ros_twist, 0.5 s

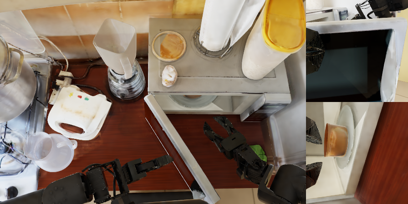R 405 -201 163, 78 38 -49, -46 88 -4, 35. L 256 -37 236, 29 -84 -46, -15 43 -89, 0. Camera 164 22 1084, 33 -1 -94, -3 -100 0

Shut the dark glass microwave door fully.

right_twist: {linear: {x: -0.093, y: -0.089, z: 0.004}, angular: {x: 0.02, y: 0.01, z: -0.04}}
right_gripper: {position: 0.052}
left_twist: {linear: {x: 0.000, y: 0.000, z: 0.000}, angular: {x: 0.00, y: 0.00, z: 0.00}}
left_gripper: {position: 0.000}
